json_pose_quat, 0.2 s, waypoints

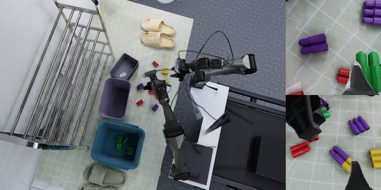R 171 -275 134, 65 7 -75, 10 -100 -1, 41. L 282 -182 81, 22 -31 -93, -83 -56 -1, 27. Camera 239 219 1309, 6 -25 -97, -97 -26 0
{"right": {"position": [0.171, -0.275, 0.134], "rotation": [0.023, -0.936, -0.043, -0.350], "gripper": 0.041}, "left": {"position": [0.282, -0.182, 0.081], "rotation": [0.087, 0.867, -0.459, 0.172], "gripper": 0.027}}

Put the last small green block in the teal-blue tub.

{"right": {"position": [0.171, -0.275, 0.133], "rotation": [0.023, -0.935, -0.046, -0.350], "gripper": 0.042}, "left": {"position": [0.277, -0.181, 0.085], "rotation": [0.087, 0.865, -0.464, 0.168], "gripper": 0.000}}
